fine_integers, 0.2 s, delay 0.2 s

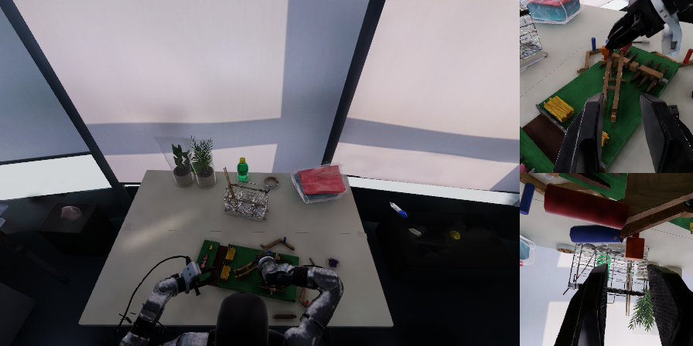R 338 -45 131, 71 18 -68, -34 94 -11, 27. L 237 124 188, 47 -85 -26, -88 -48 0, 27. Camera -104 -17 1073, 69 -1 -73, 2 -100 3
33810,-4540,13059,-4534,22727,481,2748,23747,12379,18826,18081,-10627,13791,2662

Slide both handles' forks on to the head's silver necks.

32124,-4138,14468,-2518,24119,756,3416,23730,12364,18837,18074,-10647,13782,2740
